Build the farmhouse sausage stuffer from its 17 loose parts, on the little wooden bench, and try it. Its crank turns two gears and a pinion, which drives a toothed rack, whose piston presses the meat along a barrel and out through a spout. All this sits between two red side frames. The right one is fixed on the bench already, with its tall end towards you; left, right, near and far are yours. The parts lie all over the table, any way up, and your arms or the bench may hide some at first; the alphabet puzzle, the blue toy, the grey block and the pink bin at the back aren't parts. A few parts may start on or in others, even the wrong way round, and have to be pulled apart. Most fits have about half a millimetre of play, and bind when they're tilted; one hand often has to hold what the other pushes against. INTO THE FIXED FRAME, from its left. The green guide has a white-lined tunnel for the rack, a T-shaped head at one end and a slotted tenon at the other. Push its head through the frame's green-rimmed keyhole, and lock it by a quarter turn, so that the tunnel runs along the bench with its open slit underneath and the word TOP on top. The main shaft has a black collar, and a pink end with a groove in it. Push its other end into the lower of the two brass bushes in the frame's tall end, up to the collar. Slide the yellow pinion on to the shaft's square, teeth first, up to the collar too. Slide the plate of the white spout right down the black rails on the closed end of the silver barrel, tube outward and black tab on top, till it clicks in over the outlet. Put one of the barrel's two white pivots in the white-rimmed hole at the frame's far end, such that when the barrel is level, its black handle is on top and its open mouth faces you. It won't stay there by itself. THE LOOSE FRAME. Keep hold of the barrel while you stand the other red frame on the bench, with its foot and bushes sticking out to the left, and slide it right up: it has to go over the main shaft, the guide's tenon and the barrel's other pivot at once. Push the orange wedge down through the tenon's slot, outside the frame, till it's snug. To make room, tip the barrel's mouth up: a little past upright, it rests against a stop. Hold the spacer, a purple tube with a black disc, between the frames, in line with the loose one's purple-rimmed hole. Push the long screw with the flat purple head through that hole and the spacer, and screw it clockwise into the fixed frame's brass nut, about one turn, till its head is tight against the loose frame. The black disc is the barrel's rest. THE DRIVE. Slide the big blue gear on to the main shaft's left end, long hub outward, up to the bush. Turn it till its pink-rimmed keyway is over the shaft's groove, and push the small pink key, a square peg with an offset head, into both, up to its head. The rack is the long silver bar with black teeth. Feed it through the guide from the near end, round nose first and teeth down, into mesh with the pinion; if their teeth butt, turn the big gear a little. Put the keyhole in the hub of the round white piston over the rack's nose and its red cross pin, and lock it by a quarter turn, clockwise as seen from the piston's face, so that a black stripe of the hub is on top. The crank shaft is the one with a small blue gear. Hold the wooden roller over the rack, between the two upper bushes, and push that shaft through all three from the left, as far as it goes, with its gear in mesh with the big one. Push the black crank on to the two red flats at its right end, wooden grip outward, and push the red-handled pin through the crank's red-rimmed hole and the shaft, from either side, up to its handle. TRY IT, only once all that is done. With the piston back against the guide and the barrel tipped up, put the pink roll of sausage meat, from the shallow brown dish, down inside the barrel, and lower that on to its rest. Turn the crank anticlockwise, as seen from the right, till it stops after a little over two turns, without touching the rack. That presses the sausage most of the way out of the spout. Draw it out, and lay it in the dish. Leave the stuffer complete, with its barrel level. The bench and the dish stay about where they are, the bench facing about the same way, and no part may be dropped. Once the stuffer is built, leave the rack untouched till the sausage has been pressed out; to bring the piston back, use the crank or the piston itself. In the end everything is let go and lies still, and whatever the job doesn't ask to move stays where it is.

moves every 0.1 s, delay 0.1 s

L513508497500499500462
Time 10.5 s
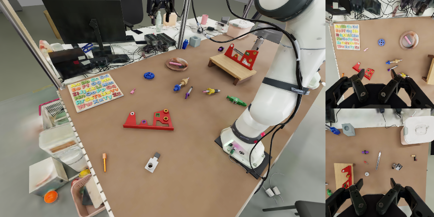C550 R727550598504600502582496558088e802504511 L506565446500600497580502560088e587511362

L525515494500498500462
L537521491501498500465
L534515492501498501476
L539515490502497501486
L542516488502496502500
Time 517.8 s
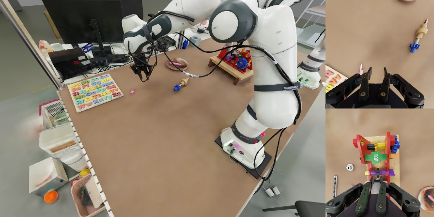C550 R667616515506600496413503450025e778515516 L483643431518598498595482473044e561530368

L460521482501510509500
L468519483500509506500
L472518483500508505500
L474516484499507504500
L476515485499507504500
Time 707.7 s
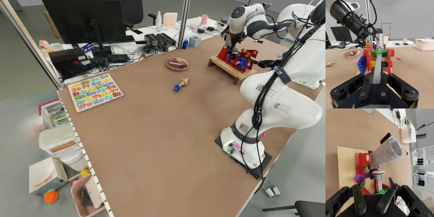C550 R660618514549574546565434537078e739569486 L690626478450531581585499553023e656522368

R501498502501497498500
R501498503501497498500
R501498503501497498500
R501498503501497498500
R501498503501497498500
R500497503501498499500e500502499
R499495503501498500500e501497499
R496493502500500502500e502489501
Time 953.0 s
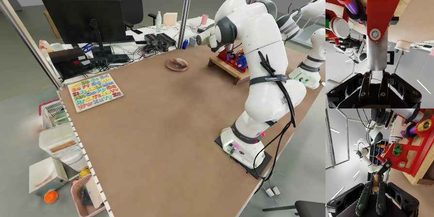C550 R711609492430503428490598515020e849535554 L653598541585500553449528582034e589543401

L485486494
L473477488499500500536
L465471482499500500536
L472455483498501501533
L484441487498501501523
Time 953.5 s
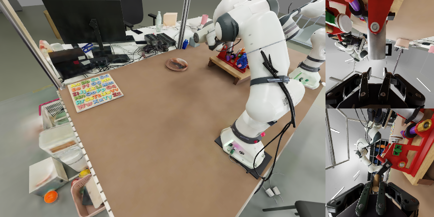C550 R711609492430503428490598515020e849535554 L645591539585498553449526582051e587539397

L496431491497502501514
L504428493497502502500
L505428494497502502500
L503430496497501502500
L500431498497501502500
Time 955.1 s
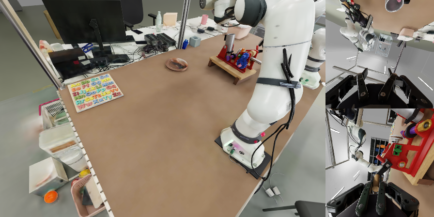C550 R711609492430503428490598515020e849535554 L643543534585500552450527582070e593521383

L498499509
L498498508
L498498508
L499499507
L500499507
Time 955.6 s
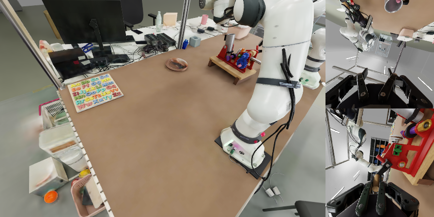C550 R711609492430503428490598515020e849535554 L642543535585500552450528582070e593521383

L501499506
L501499506
L501499506
L500499506
L500500506
L500500505
L501500504
L501500503
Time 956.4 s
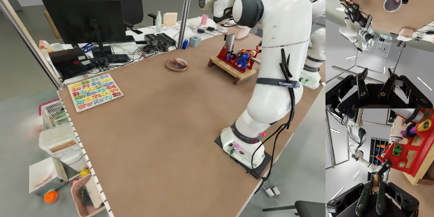C550 R711609492430503428490598515020e849535554 L642543536585500552450528582070e592522384

L501500502
L501500502
L502500502
L502500502
L502500501
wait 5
L501501502e500501502
L500503502502500502500e500502502
L500505502505500504500e500503503
L499509503508500505500e499504504
L498512504512500507500e498506506
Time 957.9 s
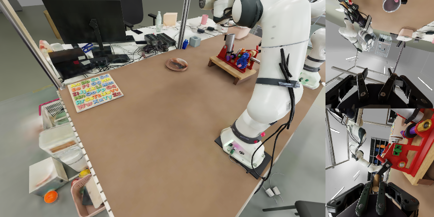C550 R711609492430503428490598515020e849535554 L642543536585500553449526582070e592522384

L498517505516500509500e498507508
L497520506519500511500e498509509
L497522507522500513500e498510510
L497524507524500514500e498510510
L497525507525500515500e498511511
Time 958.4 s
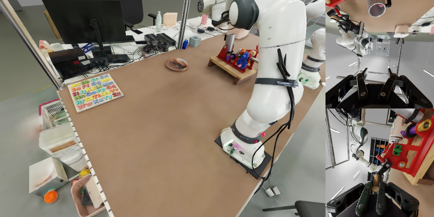C550 R711609492430504428490598515020e849535554 L641550538585500553447505585070e591525387

L497527507527500516500e498511511
L497528506528500517500e499512511
L497529506529500517500e499512511
L497529506530500517500e499513511
L497529505530500517500e499513511
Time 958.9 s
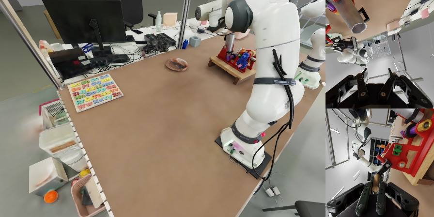C550 R711609492430504428490598515020e849535554 L641561540585501553450468580070e590529390

L498528505531500517500e499513511
L498528505531500517500e499513511
L498527504530500516500e500513511
L498526504529500516500e500513511
L498524503528501515500e501513510
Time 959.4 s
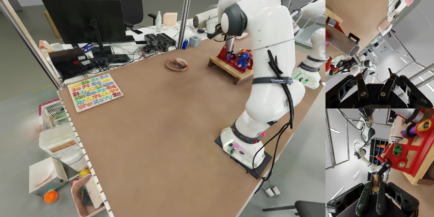C550 R711609492430504428490598515020e849535554 L641575541585502553462432563070e590533394

L498522503527501514500e501512510
L498521503526501513500e501512509
L499518502524501511500e501511508
L499515501522501509500e501509507
L499512500520501508500e501508506
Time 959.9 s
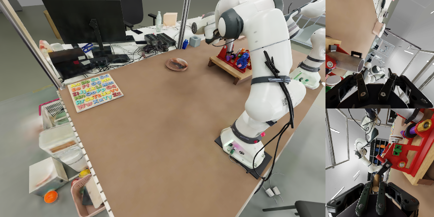C550 R711609492430504428490598515020e849535554 L641586542585504553479411541070e589538397

L499508500517501506500e501506504
L498504500514500504500e501505503
L498499500511500502500e501503502
L498496500508500500500e501501501
L497494500506500499500
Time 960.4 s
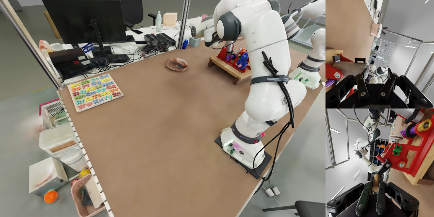C550 R711609492430504428490598515020e849535554 L641591542585504553487405528070e589540399

L497493500505500498500
L497493499505500498500
L498494499504500498500
L498494499504500498500
L498494499504500498500
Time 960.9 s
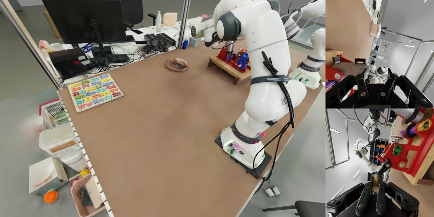C550 R711609492430504428490598515020e849535554 L641591542585504553488404526070e589540399

L498494499504500498500
L498494499504500497500
L497494499504500497500
L497494499504500497500
L497494499504500498500
L497493499504500498500
L497493499504500498500
L498493499504500498500e501500500
L498494499504500498500e501500500
L498494499504500498500e501500500
L498494499504500498500e501500500
L498494499504500498500
L498494499504500498500
L498495498503500498500
L498496498
L499498498
L500498498
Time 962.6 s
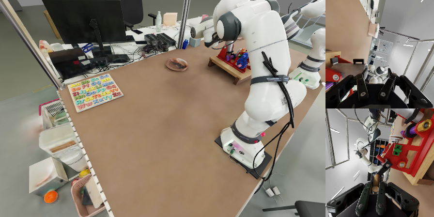C550 R711609492430504428490598515020e849535554 L641590542585501553487404523070e589540399

L500499498
L500499498
hold
hold
hold
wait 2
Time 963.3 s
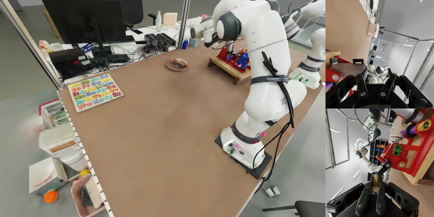C550 R711609492430504428490598515020e849535554 L641590542585500553486404523070e589541399

L501515499
L501530499
L501540499
L501536500
L500532500
L500526501
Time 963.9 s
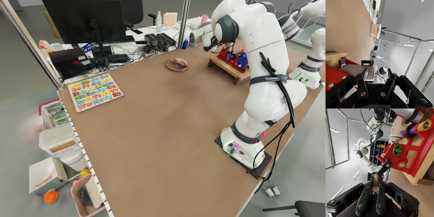C550 R711609492430504428490598515020e849535554 L641600542585501553487404523070e589544401

L500522502
L500518503
L500515504
L499512504
L499510505
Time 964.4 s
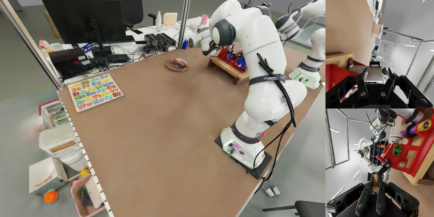C550 R711609492430504428490598515020e849535554 L641608541585502553487404524070e588547402

L499510505
L500510506
L500510506
L500507506
L500503506
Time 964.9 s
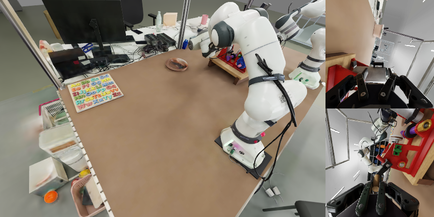C550 R711609492430504428490598515020e849535554 L641612541585502553487404524070e588549403

L499501506
L499500506
L499500505
L499500505
L500501505
L500501505
L500501505
L499501505
L499500505
L499500504
L500500503
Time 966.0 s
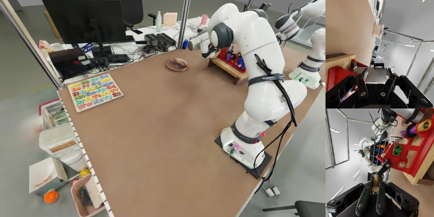C550 R711609492430504428490598515020e849535554 L641612541585501553487404523070e588550404

L500500502
hold
hold
L508500507
L514500511
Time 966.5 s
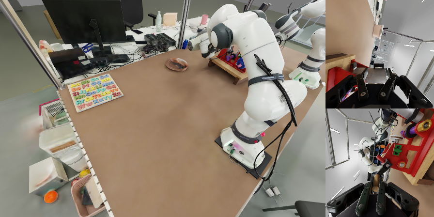C550 R711609492430504428490598515020e849535554 L641612542585501553486404523070e588551404

L515500511
L515501512500499500500
L512501512
L509501513
L506502512499497501500
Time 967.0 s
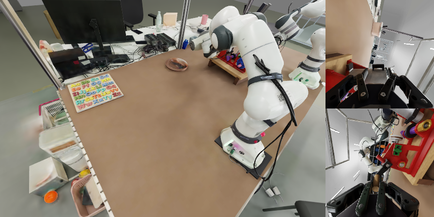C550 R711609492430504428490598515020e849535554 L646611544586499551486403521070e590554406

L505502512498497501500
L505502512498497501500
L504502511498497501500
L504502511498497501500
L505502510497498500500
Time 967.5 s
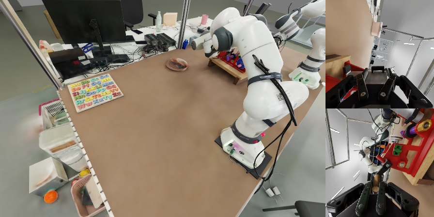C550 R711609492430504428490598515020e849535554 L649612546586499551487403520070e592555407

L503502509497498500500
L501502508497498500500
L500502506497498500500
L498502506497497500500
L498501505497497500500
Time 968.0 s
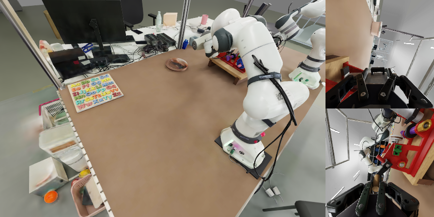C550 R711609492430504428490598515020e849535554 L651612547586499551487403520070e593557408

L498501505497497500500
L498501505497497500500
L498501505497497500500
L498501505497498500500
L499501504497498500500
L499500503
L499500502
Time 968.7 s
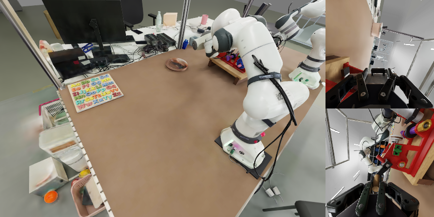C550 R711609492430504428490598515020e849535554 L651612548585499553487403521070e593557408

hold
hold
hold
hold
hold
hold
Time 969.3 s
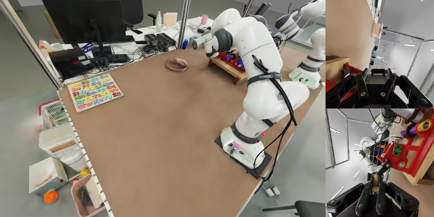C550 R711609492430504428490598515020e849535554 L651612548585500553486403522070e593557408

hold
L499499500500500500460
L499499499500500500460
L499500499500500500460
L500500499500501500460
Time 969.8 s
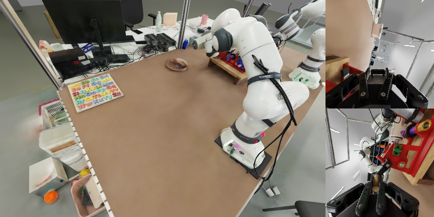C550 R711609492430504428490598515020e849535554 L651612549584500554486403522051e593557408

L500500499500501501460
L500500499500501501460
L500500499500501501460
hold
hold
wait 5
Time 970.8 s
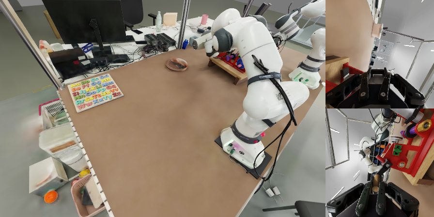C550 R711609492430504428490598515020e849535554 L651612549584500554486403522045e593557408

hold
hold
hold
hold
hold
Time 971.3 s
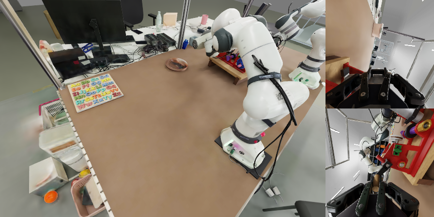C550 R711609492430504428490598515020e849535554 L651612549585501553487403522045e593556408

L502496496507500504490
L504493494514500508490
L506489491521500513490
L508487488525499515490
L509487486527498517490
L510487485528498517490
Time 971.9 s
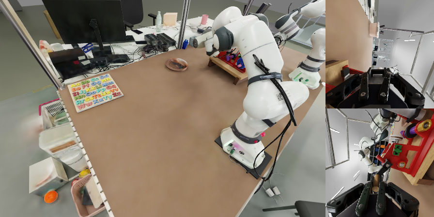C550 R711609492430504428490598515020e849535554 L652610547586501552497400507045e593554407

L510489484528497517490
L511491484527497516490
L511492484527496516490
L511494483527496515490
L511495483527496515490
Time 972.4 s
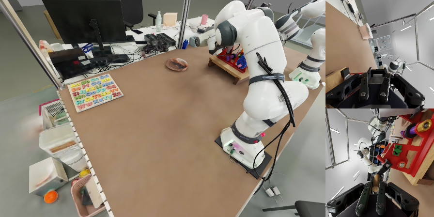C550 R711609492430504428490598515020e849535554 L655606542587501550515404476045e593548404

L512496482527496516490
L512498482527496516490
L512500481527495516490
L512502481527495516490
L512503481527496516490
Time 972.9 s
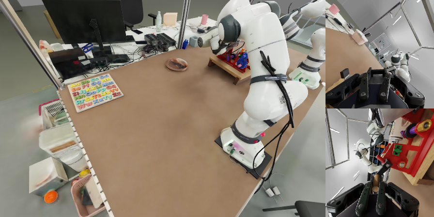C550 R711609492430504428490598515020e849535554 L658604537587501550531420448045e593543401

L512505482527496516490
L512507482526496516490
L512508482526496516490
L512510483526496516490
L511512483526496516490
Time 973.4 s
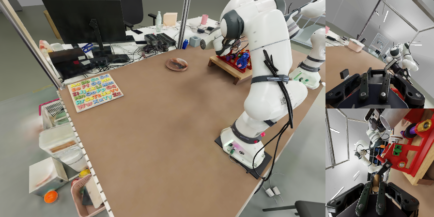C550 R711609492430504428490598515020e849535554 L662605531587500550542446427045e593538399

L511513484526496516490
L510514485525496515490
L508514487523496513490
L507513489520496511490
L505511493514496507490
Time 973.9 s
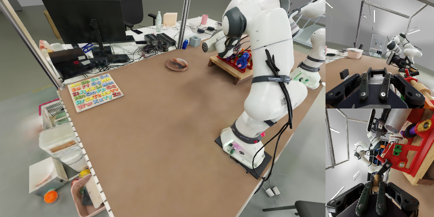C550 R711609492430504428490598515020e849535554 L665608526587501550549477416045e594536398

L504510494512496507490
L504511494513496507490
L505512494514496508490
L504512494513496507490
L503510496510496505490
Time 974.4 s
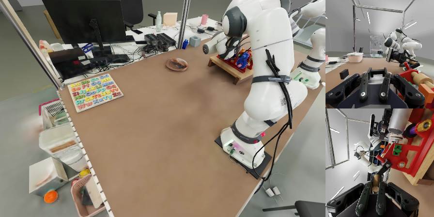C550 R711609492430504428490598515020e849535554 L666610524587501550550495413045e594536397

L502508498506496503490
L501506499504496501490
L501506499503496500490
L501506499503496500490
L501505500502496500490
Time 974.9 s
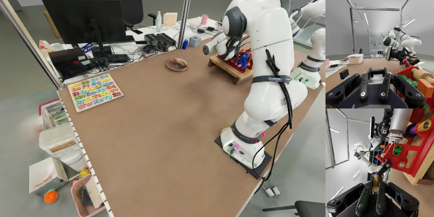C550 R711609492430504428490598515020e849535554 L666611523587501550550501413045e594536397

L501505500502496500490
L501505500502496500490
L501505500502496500490
L501505500502496500490
L501505500502496500490
L501505500502496500490
L501505500501496499490
L500505500501496499490
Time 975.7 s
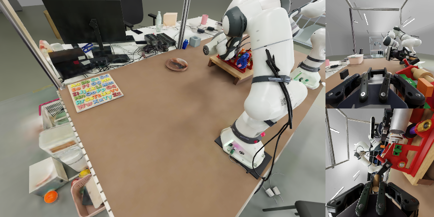C550 R711609492430504428490598515020e848535554 L667611523587501550550502413045e594536397

L500505500501496499490
R500504499 L500505500501496499490
R500508499 L500504500501496499490
R501516498 L500504500501496499490
R502523496 L500504500501496499490
R500533499 L500504500500496499490
R498542501 L500504500500496499490
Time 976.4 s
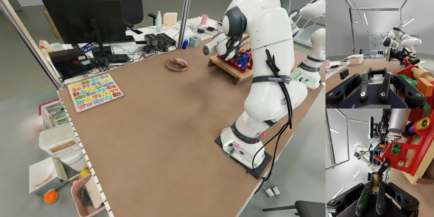C550 R711611491430503428490599514020e847536555 L667611523587501550550503413045e594536397

R493546509 L500504500500496499490
R489546516 L500504500500496499490
R483539525 L500504500500496499490
R479532530 L500504500500496499490
R476520534 L500504500500496499490
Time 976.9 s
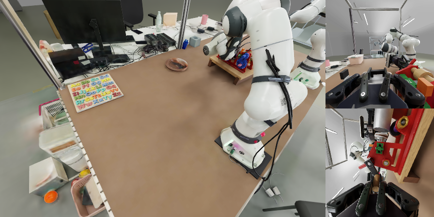C550 R710625494430505428492599514020e839542562 L667611523587501550550503413045e594536397

R475510535501500503490 L500504500500496499490
R477498531500499503490 L500504500500496499490
R481490525498497502490 L500504500500496499490
R487485517499496501490 L500504500500496499490
R491484512500495500490 L500504500500496499490
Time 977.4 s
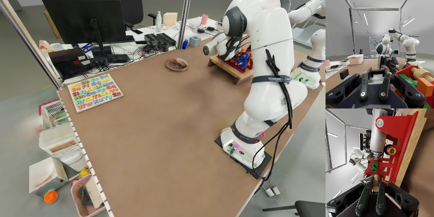C550 R699627510427503432490598515020e835545565 L667611523587501550550503413045e594536397

R495480508501495499490 L500504500500496499490
R497475508502495498490 L500504500500496499490
R500469504502496498490e506474484 L500504501500496498490
R502466501503496498490e509472480 L500504501499496498490
R507467494503497498490 L500504501499496498490
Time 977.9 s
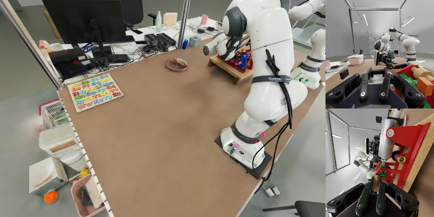C550 R696616514428501430489599513020e836542563 L667611523587501550550504414045e594536397

R510467489503498498490 L500504501499496498490
R514470482502498498490 L500504501499496498490
R517474477 L500504501499496498490
R520481472 L500504500499496498490
R524485467 L500504500499496498490
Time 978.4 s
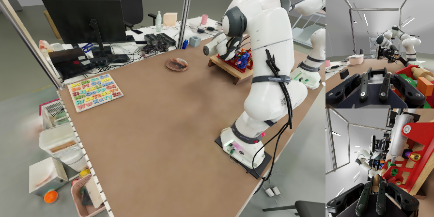C550 R699605510429504429490598515020e842535556 L667611523586501550550503414045e594536397

R526493462 L500504500499497499490
R528500459 L500504500499497499490
R524504465 L500504500499497499490
R523511465500497501490 L500504500499497499490
R523517465500497501490 L500504500499497499490
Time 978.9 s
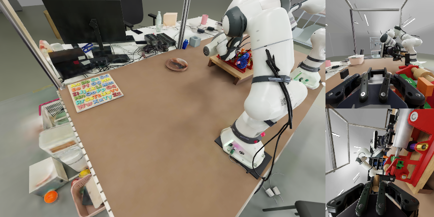C550 R703602503428504430492599515020e848532552 L667611523586500551551503414045e594536397

R523520465501497501490 L500504500499497499490
R522520467501496500490 L500504500
R520524468501496500490 L500504500
R519526470502496499490 L500504500
R518528471502496499490 L500504500
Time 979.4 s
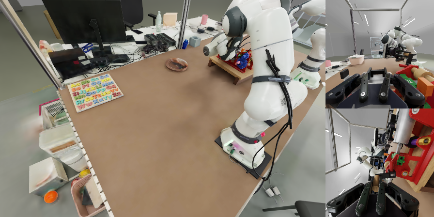C550 R706603500428501431489599513020e850534552 L667611523586500551551503414045e594536397

R516530472502496498490 L500504500
R516532472503496497490 L500504500
R516534472504496497490 L500504500
R516536471504495497490 L500504500
R515536472505495496490 L500504500
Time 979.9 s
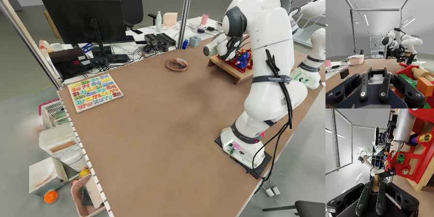C550 R707604498427498431487599511020e851536554 L667611523586500551551503414045e594536397

R513534474505495496490e479492503 L500504500
R511533477506495496490e479490502 L500504500
R510531480506496496490 L500504500
R509530481506496496490 L500504500
R508529482506496496490 L500504500
